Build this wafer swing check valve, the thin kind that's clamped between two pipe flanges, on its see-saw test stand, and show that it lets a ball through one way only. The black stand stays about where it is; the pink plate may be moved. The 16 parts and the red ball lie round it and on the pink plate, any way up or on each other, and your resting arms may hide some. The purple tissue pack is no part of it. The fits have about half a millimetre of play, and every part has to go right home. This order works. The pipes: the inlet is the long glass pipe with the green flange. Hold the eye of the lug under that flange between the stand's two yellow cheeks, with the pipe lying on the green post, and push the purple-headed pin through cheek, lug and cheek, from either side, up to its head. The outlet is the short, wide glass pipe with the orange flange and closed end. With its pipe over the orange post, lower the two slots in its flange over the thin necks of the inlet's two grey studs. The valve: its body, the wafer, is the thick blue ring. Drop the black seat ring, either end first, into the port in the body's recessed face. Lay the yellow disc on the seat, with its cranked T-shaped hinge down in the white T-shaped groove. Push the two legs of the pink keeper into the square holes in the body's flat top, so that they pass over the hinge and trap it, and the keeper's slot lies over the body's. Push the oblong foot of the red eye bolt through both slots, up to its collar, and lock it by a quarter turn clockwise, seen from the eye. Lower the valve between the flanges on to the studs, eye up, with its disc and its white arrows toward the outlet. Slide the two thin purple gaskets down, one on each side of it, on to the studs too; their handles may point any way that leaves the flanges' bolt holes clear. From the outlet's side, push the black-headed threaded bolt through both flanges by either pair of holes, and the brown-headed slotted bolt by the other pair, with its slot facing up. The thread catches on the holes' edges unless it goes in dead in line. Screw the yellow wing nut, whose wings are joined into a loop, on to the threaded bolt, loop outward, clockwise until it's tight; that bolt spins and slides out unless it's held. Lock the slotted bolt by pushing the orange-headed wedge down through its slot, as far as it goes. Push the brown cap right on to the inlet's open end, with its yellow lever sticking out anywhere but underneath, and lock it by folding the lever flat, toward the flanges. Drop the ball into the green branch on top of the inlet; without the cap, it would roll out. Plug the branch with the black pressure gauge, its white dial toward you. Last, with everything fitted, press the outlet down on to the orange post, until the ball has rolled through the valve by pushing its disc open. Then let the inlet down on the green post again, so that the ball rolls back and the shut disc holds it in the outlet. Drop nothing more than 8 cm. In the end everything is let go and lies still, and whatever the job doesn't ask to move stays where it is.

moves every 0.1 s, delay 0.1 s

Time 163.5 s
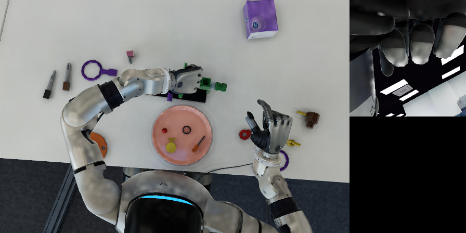C583 R550663275453532583463577449036e567657197 L505690301493596528599510488013e447650268

R526486506498505513500
R525486507498505512500
R525488508498504512500
R527488508498505512500
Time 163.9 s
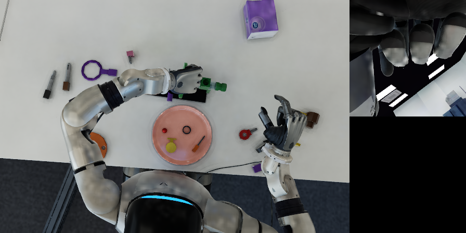C583 R559658278453526584446567449036e567656197 L505690301493596528599510488013e447650268

R524490508499504510500
R520492507499504508500
R516494507499503506500
R513496506499503505500
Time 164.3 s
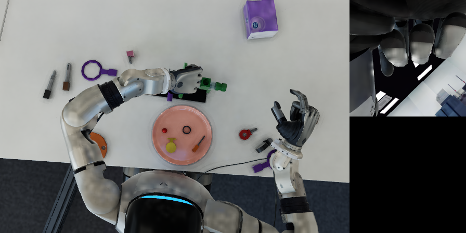C583 R565656280453522586437560450036e568656198 L505690301493596528599510488013e447650268

R512496505499503504500
R511497504499502503500
R510498504499502503500
R510497504499502503500
